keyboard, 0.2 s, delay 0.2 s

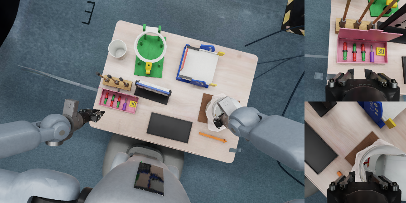R 297 975 -33, 0 100 0, 84 0 54, 24. L -244 1010 -1, 31 93 19, 93 -26 -25, 26. Camera 1138, 0 100 5, 100 0 0

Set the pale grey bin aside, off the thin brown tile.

R> d1 f3 w1 x1
